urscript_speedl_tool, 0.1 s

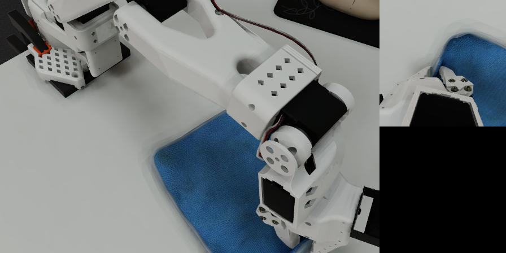R 103 334 95, 20 96 -20, -85 27 46, 11. Camera 352, 3 84 54, 100 -3 0

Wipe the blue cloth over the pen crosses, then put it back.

speedl(in_tool([0.078, 0.038, -0.015, -0.11, 0.05, 0.08]), a=5)
rq_move(255)
